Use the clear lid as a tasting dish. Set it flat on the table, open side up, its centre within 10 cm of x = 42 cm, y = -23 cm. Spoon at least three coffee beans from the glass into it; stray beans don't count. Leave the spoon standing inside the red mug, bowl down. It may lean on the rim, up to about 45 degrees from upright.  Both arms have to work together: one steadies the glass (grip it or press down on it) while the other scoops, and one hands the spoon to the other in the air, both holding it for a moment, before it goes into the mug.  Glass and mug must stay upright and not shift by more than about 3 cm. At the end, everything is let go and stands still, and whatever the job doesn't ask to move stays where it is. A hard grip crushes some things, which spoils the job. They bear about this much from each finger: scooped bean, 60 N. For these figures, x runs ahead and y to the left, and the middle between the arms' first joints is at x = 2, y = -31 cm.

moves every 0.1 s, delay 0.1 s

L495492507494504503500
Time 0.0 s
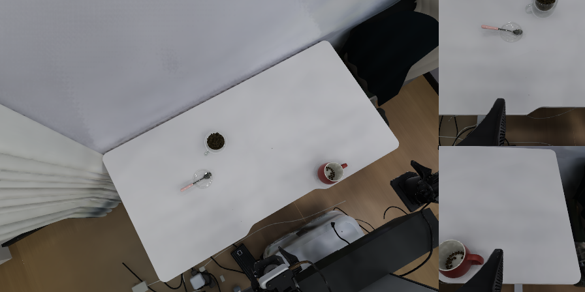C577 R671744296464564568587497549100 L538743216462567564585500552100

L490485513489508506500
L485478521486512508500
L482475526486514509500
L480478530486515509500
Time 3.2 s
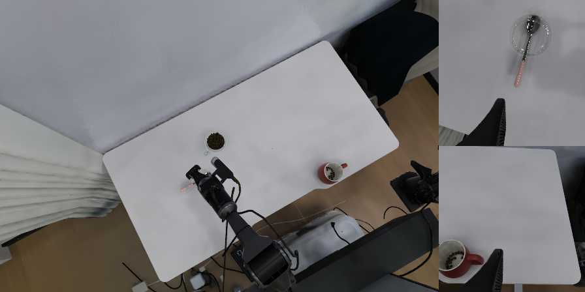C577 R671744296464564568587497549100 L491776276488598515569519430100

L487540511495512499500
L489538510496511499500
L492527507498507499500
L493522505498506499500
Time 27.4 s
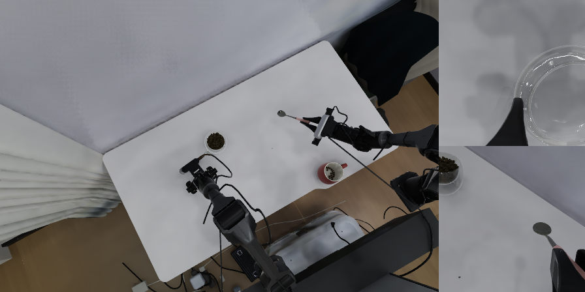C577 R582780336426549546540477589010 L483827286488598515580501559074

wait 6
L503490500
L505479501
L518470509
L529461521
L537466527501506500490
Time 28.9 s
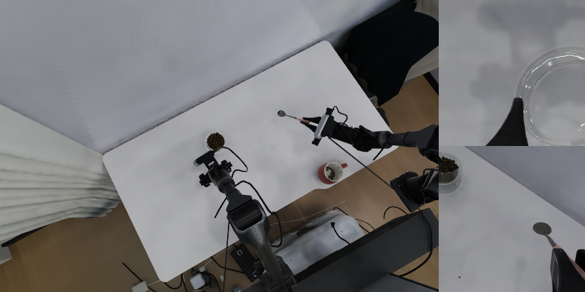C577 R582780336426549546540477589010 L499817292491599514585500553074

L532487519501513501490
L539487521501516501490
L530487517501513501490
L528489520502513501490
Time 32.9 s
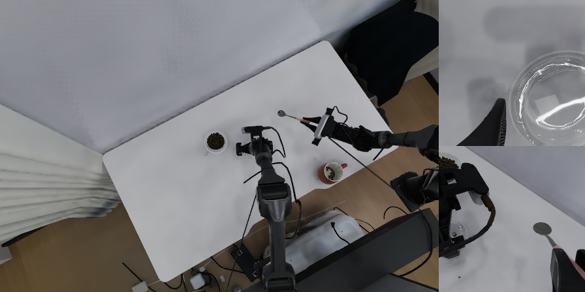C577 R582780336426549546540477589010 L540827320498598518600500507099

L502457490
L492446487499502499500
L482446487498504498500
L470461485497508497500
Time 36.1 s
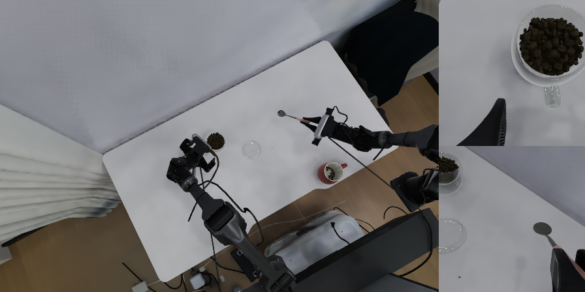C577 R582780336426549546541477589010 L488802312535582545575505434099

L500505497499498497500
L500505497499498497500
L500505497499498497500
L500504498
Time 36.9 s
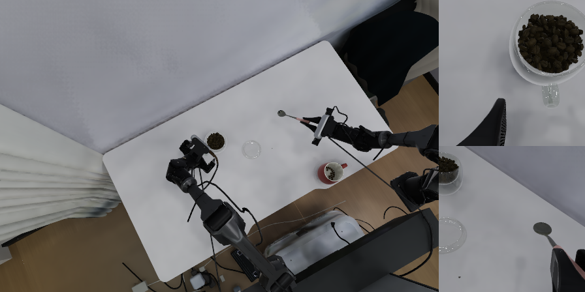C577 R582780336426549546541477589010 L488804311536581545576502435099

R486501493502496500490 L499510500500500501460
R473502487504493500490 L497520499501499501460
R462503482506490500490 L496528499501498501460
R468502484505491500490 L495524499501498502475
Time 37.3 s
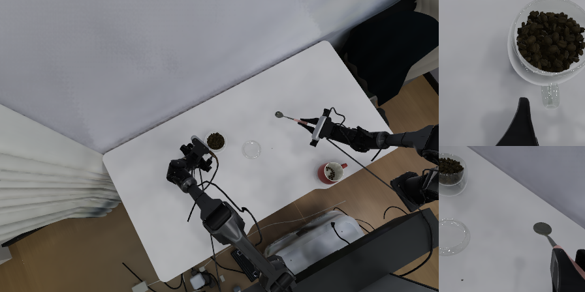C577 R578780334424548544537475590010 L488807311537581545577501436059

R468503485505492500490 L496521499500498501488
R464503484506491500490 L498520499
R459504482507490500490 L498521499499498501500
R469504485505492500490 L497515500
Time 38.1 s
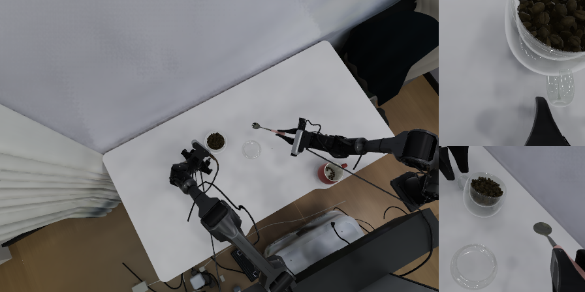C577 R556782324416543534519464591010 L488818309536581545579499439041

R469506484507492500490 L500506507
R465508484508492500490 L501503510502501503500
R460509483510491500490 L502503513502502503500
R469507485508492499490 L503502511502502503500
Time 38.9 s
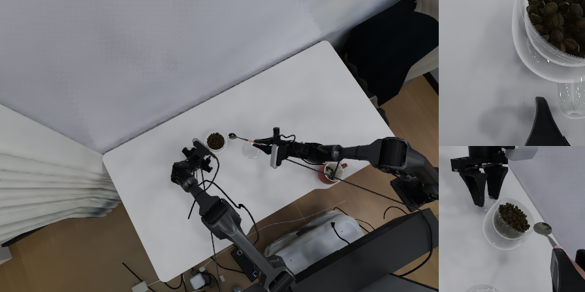C577 R535787315411538526503447585010 L488821312536581546579501438041

R471510500511495499490 L502500502
R472509503510496499490 L502501502
R482507502507497499490
R486506503505498499490
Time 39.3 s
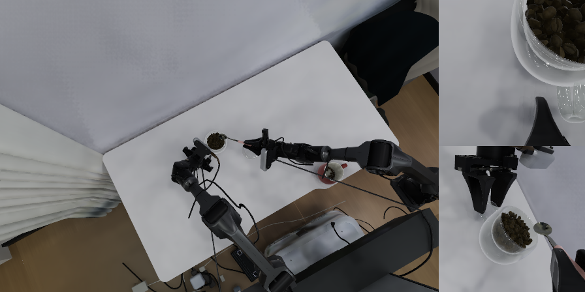C577 R526791316410535526497437578010 L489821313536581546578501438041

R487505504505498499490
R487504506505499499490
R489504505504499500490
R490504504504499500490
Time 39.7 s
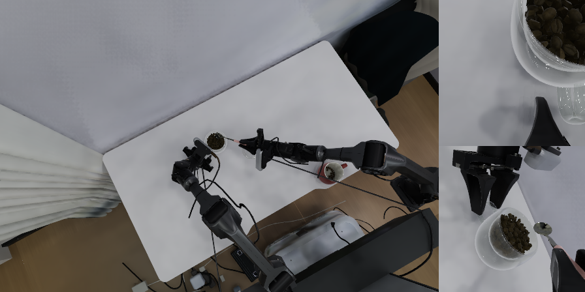C577 R522792317410535526495433574010 L489821313535581546578501437041

R491504504503499500490
R491503505503499499490
R491503505503499499490
R494502505
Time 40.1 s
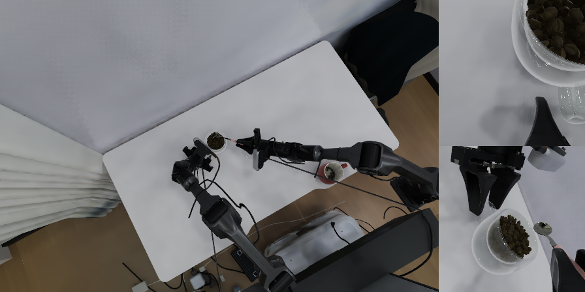C577 R519793318410534526494431572010 L489821313535581546578502437041

R496502504 L500500500500500500466
R498501503 L500500500500500500466
R498500502 L500500500500500500481
R499500502 L500500500500500500495
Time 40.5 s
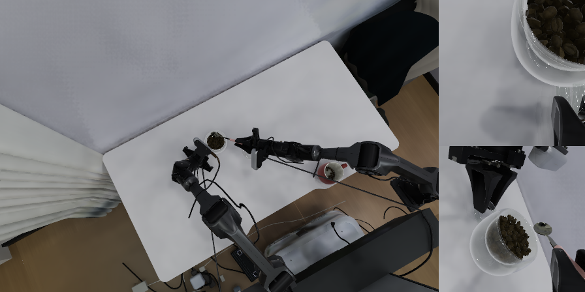C577 R518794318410535526494430571010 L489821313535581546578502437013

R499500502 L500500500500500500495
R499500502 L500500500500500500495
hold
hold
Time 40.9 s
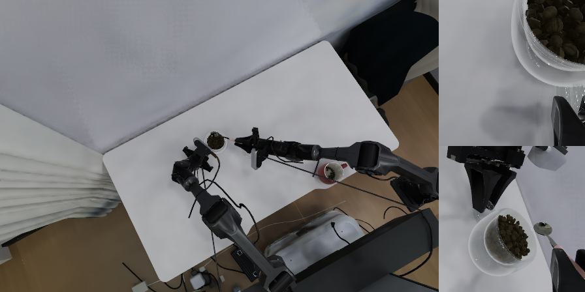C577 R518794319410534526493430571010 L489821313535581546578502437013

hold
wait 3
R501506499503499498490
R503512498506498496490
R503512498505498497490
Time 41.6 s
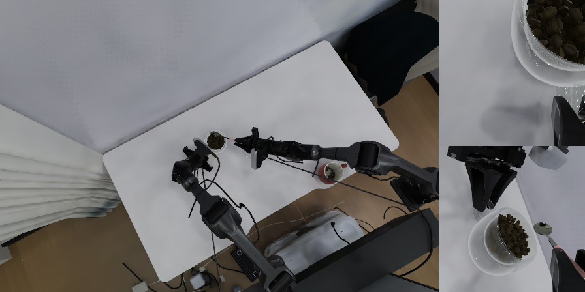C577 R518795319410535526492429570010 L489821313535581546578502437013

R503512498504499497490
R503512498502499497490
R503510498
R503510498
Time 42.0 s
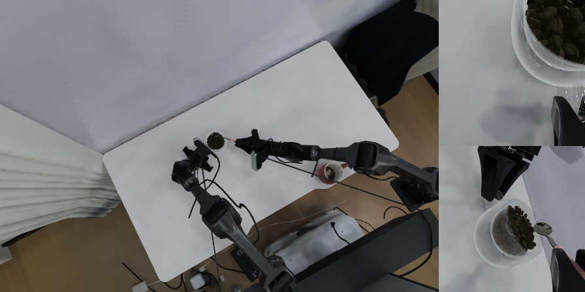C577 R519798318411537526488425565010 L489821313535581546578502437013

R503510498500500498490
R503509498
R502509498
R502509499
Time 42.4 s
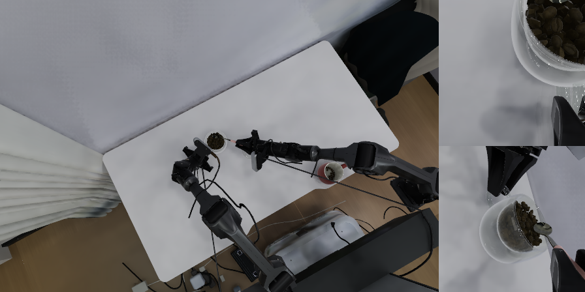C577 R520800318411538525487425565010 L489821313535581546578502437013

R502507499
R501503499
hold
hold
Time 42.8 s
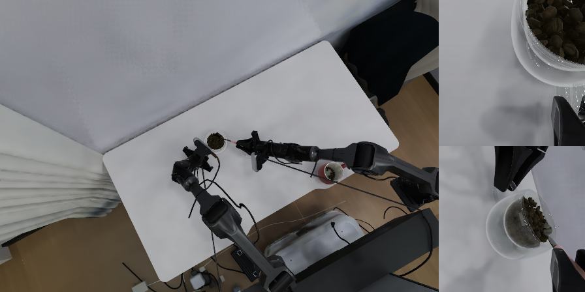C577 R520803318412539525485425565010 L489821313535581546578502437013

hold
R499499495496501501490
R498499491494501502490
R497499490490502503490
R498499490488503503490
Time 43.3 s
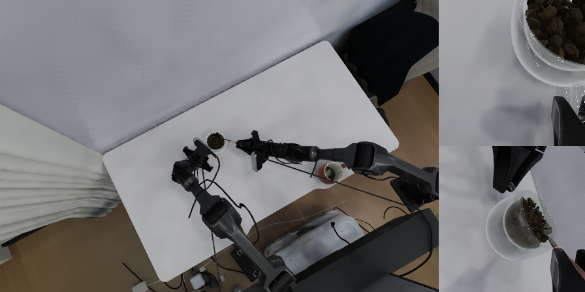C577 R520803318411539525487427567010 L489821313535581546578502437013

R497499489486504504490
R498499490484505504490
R498499491481506505490
R498499493479507506490
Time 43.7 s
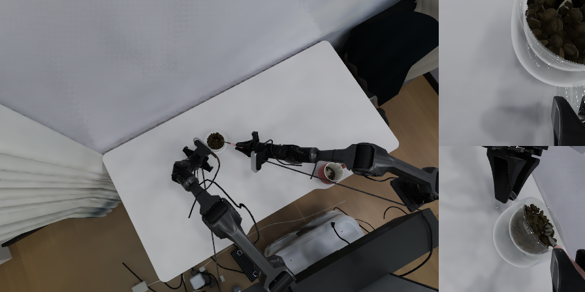C577 R519802316411539524493437578010 L489821313535581546578502437013

R499499495478508506490
R499498495478508506490
R499497496480507506490
R499496496481507505490
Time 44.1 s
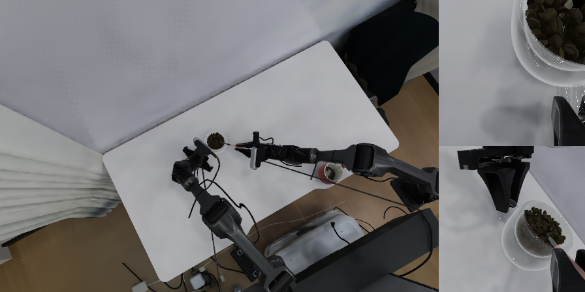C577 R519802315411539524505456590010 L489821313535581546578502437013

R498491498484506505490
R497487499486506506490
R497484500485506506490
R497481502484507507490
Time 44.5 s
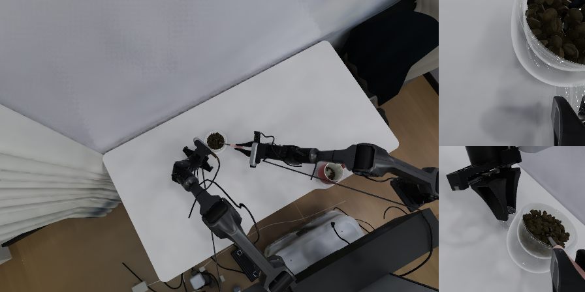C577 R519801315411539524513472595010 L489821313535581546578502437013

R497481503481507508490
R498482504480508508490
R499487502486505506490
R499491501493503503490
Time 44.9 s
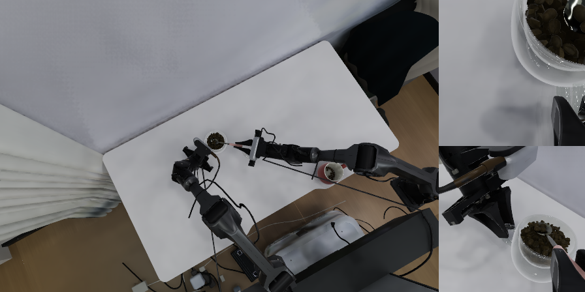C577 R518797316410536524523493597010 L489821313535581546578502437013

R499494501497501501490
R500495501
R500495501
R500495501
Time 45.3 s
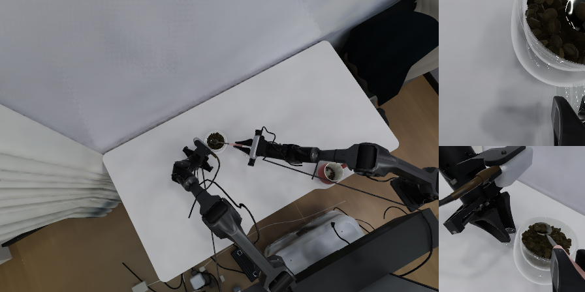C577 R518796316410536524525497597010 L489821313535581546578502437013

R500496501
hold
hold
hold
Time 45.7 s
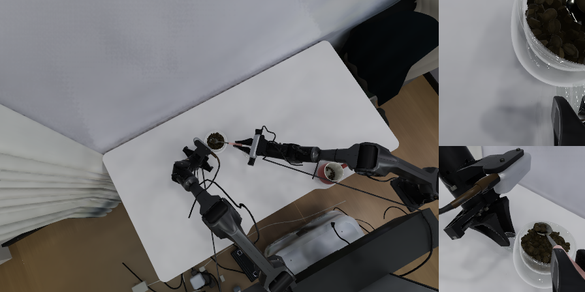C577 R517795316410535524525498597010 L489821313535581546578502437013

hold
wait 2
R510495500499501502490
R520489500497502504490
R527486500497503505490
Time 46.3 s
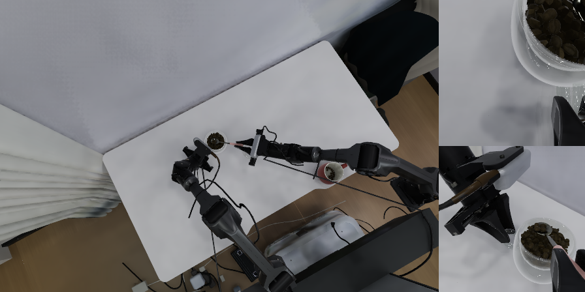C577 R520795316410536524525498597010 L489821313535581546578502437013

R529484500497503506490
R530488499498503505490
R530493497498502504490
R531502496499502502490
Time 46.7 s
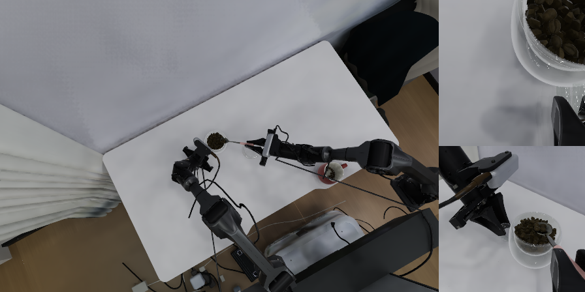C577 R530791316410534525528502596010 L489821313535581546578502437013

R532509495499502500490
R534514493500501498490
R535517493500501497490
R526512495
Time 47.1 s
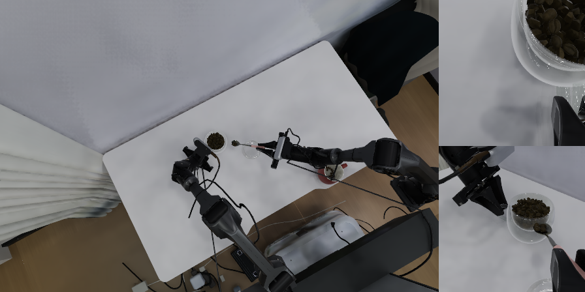C577 R542795313411537526529503596010 L489821313535581546578502437013

R526512495501500498490
R528513495502500497490
R522509497502500498490
R517507497503499498490
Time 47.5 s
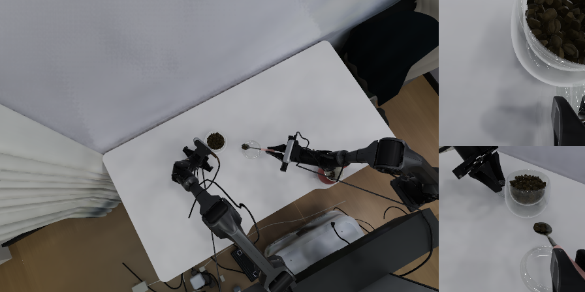C577 R551800311413541526529502596010 L489821313535581546578502437013

R514504497504498498490
R510504497508497497490
R505505498510496497490
R504510497513493495490
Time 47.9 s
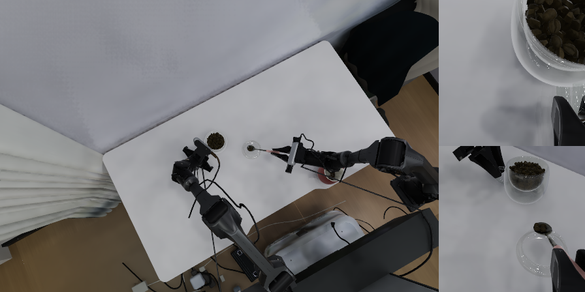C577 R556802310414544526527497596010 L489821313535581546578502437013

R504514496514493494490
R505516496513494494490
R505517496511494494490
R504515496508495495490
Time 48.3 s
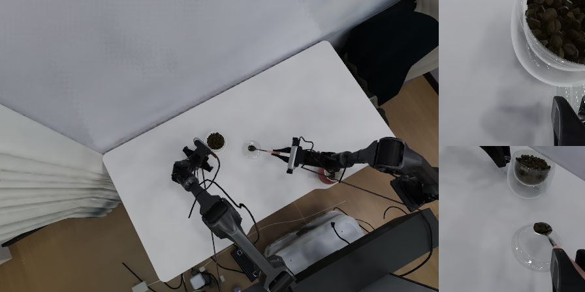C577 R557804310414545525520483597010 L489821313535581546578502437013

R504514495507496496490
R504514495507496496490
R504514495507496496490
R504514495507496496490
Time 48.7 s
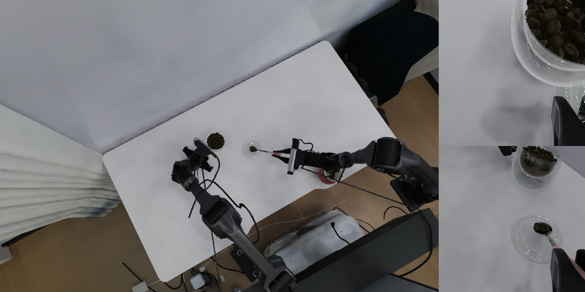C577 R558807309415547525514475596010 L489821313535581546578502437013

R503511496505497497490
R503509497514492495490
R502506498524487493490
R501505497532483490490
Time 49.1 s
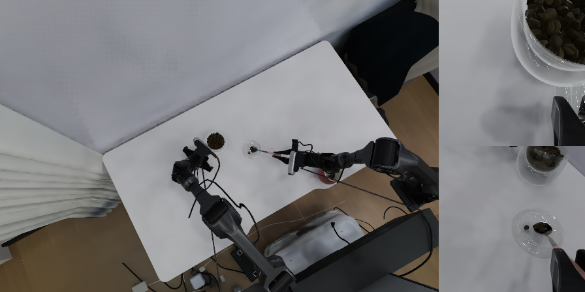C577 R559809309416548525507464593010 L489821313535581546578502437013

R501506496536480489490
R501506496537480489490
R501505497537480489490
R501505497536480489490
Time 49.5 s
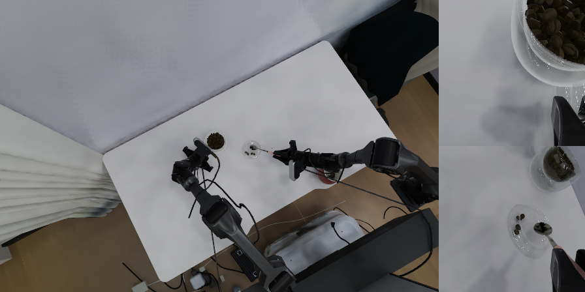C577 R559809309416548525483433572010 L489821313535581546578502437013

R501505497536480489490
R501505496524487493490
R501505497512493496490
R501505497504497499490
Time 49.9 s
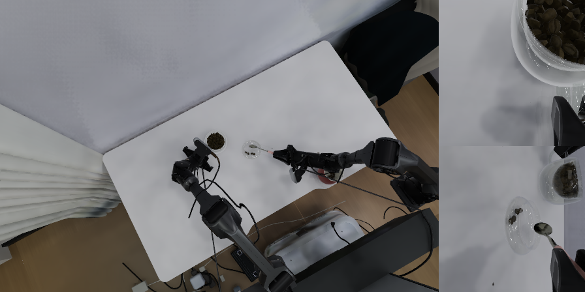C577 R559810309416548525464416541010 L489821313535581546578502437013

R501505497
R501505497
R501505497
R501504498
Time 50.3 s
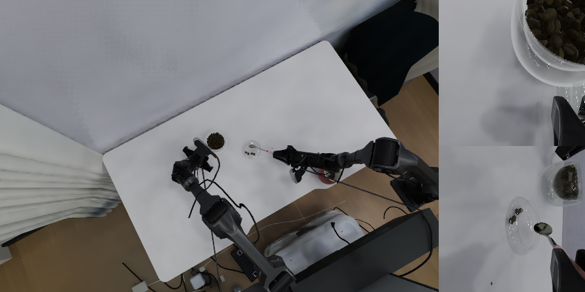C577 R559810308416547525464415539010 L489821313535581546578502437013

R501503498
hold
hold
hold
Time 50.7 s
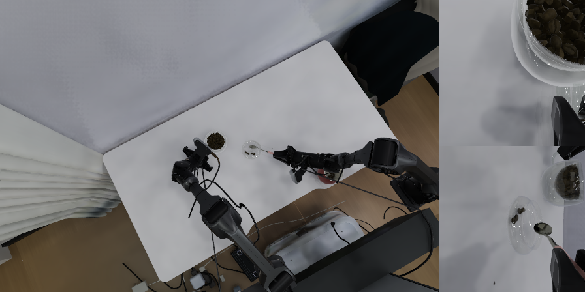C577 R559811308415547525464415538010 L489821313535581546578502437013

hold
R502486500499500495490 L500500499500500500533
R504471499498500490490 L500500500500500500533
R504469499498500490490 L500500500500500500522
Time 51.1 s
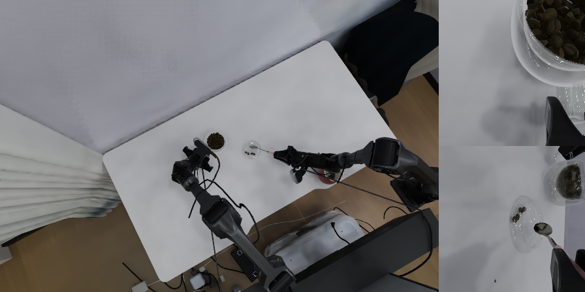C577 R560809308417550524461416539010 L489821313535581546578502437033

R509466498498500490490
R516467496497500488490
R517473496497500488490
R521472494499498489490
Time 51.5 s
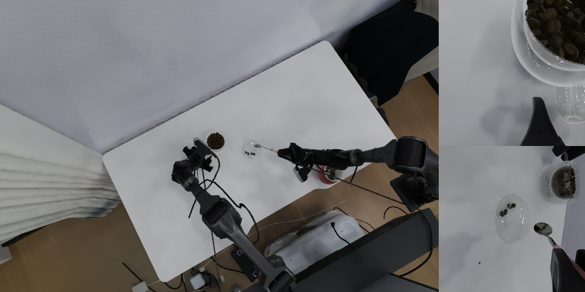C577 R562798307423559522452422540010 L489821313535581546578502437045

R525472493500497488490
R529471492501497488490
R532472490502495488490 L496493496
R535474489503494489490 L493486492
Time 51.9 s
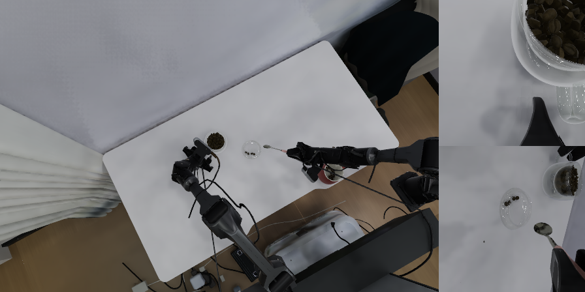C577 R570788305429568520442428537010 L489821313535581546578502437045

R537475489504493489490 L491480489
R528482492503494491490 L492481490
R529486491504493491490 L491480489
R534487489504492490490 L492480487
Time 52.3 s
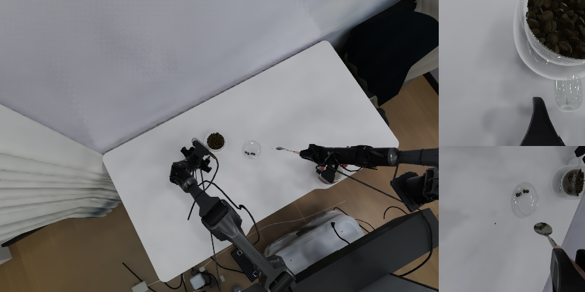C577 R580780302435574518432433529010 L487817312534582546578503437045

R540486487504491489490 L491477485
R531489490503493491490 L493481487
R532493488502493491490 L493481486
R536495487501493490490 L494480485
